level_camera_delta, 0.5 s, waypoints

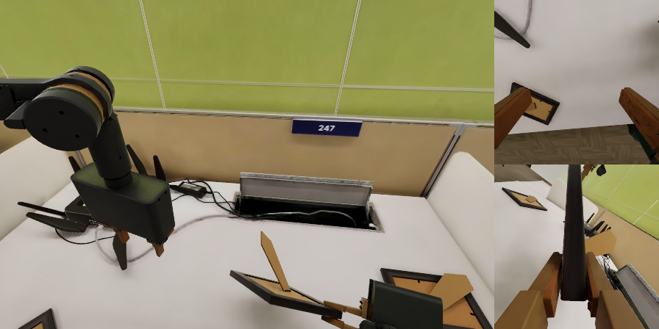R 136 439 186, -91 11 40, 27 -56 78, 14. L -196 358 269, -6 100 2, 94 7 -33, 68. Base. Camera 597, -1 57 82, 100 1 0

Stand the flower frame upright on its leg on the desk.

R573480504444500499486 L373537457485568488499 B500500500
